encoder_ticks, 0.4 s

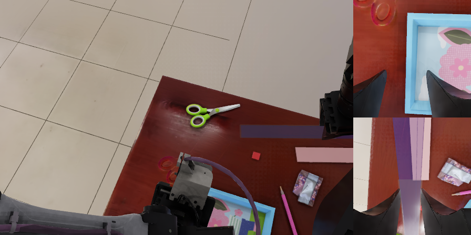R joints -3 128 115 -71 17 71, 447 -300 94, 8 -29 -95, -97 -26 0, 28. L joints -70 112 68 -34 -38 -66, 199 -60 26, 63 5 -77, 2 -100 -5, 55. Camera 76 -96 698, 44 15 -89, 32 -95 0
2014,3509,3357,1240,2236,2856,28,1253,3317,2819,1659,1620,1298,55

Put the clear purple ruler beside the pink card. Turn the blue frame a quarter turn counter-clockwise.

2020,3665,3445,1276,2191,2899,12,1253,3262,2902,1556,1628,1319,56
